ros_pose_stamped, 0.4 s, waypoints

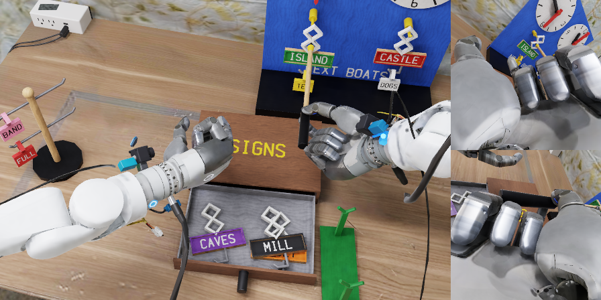R 649 -33 195, 47 88 0, 16 -8 98, 12, tips -38 -150 230, -39 -171 232, -15 -140 134, 6 -140 130, 26 -146 123. L 622 145 169, 97 25 0, 25 -97 0, 49, tips -46 142 226, -46 202 227, -16 156 126, 5 157 121, 24 162 112. Camera 36 -18 883, 59 12 -80, 20 -98 0
right_pose: {position: {x: 0.6492, y: -0.0333, z: 0.1948}, orientation: {x: 0.232, y: 0.670, z: 0.697, w: 0.112}}
right_gripper: {position: 0.0115}
right_thumb: {thumb_x: -0.0384, thumb_y: -0.1496, thumb_z: 0.2300}
right_index: {index_x: -0.0390, index_y: -0.1714, index_z: 0.2318}
right_middle: {middle_x: -0.0149, middle_y: -0.1399, middle_z: 0.1339}
right_ring: {ring_x: 0.0060, ring_y: -0.1403, ring_z: 0.1301}
right_little: {little_x: 0.0256, little_y: -0.1455, little_z: 0.1226}
left_pose: {position: {x: 0.6224, y: 0.1446, z: 0.1686}, orientation: {x: -0.702, y: -0.089, z: -0.701, w: 0.091}}
left_gripper: {position: 0.0492}
left_thumb: {thumb_x: -0.0461, thumb_y: 0.1415, thumb_z: 0.2263}
left_index: {index_x: -0.0459, index_y: 0.2024, index_z: 0.2275}
left_middle: {middle_x: -0.0160, middle_y: 0.1560, middle_z: 0.1261}
left_ring: {ring_x: 0.0049, ring_y: 0.1567, ring_z: 0.1212}
left_little: {little_x: 0.0239, little_y: 0.1621, little_z: 0.1121}

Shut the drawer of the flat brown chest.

right_pose: {position: {x: 0.6535, y: -0.0320, z: 0.1945}, orientation: {x: 0.227, y: 0.671, z: 0.697, w: 0.112}}
right_gripper: {position: 0.0000}
right_thumb: {thumb_x: -0.0387, thumb_y: -0.1493, thumb_z: 0.2302}
right_index: {index_x: -0.0387, index_y: -0.1705, index_z: 0.2316}
right_ring: {ring_x: 0.0060, ring_y: -0.1402, ring_z: 0.1302}
left_pose: {position: {x: 0.6223, y: 0.1448, z: 0.1688}, orientation: {x: -0.703, y: -0.087, z: -0.701, w: 0.089}}
left_gripper: {position: 0.0518}
left_thumb: {thumb_x: -0.0461, thumb_y: 0.1417, thumb_z: 0.2263}
left_index: {index_x: -0.0455, index_y: 0.2014, index_z: 0.2274}
